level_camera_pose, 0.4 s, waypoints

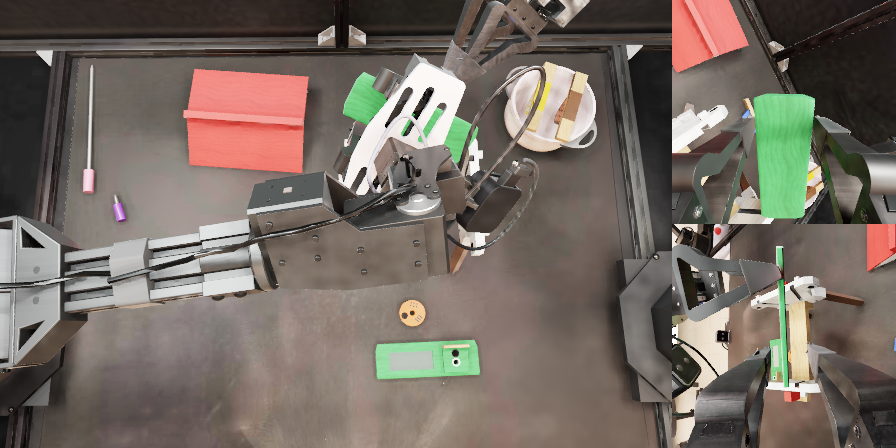R 112 442 248, -65 52 -56, -2 72 70, 27. L 32 455 214, -4 71 70, 43 -62 65, 45. Camera 705, -1 98 20, 100 1 0
R528611312435552444498572570027 L508614303496571570543438565045

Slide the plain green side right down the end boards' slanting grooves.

R520617304435552444497571570026 L508614303496571571543438565000
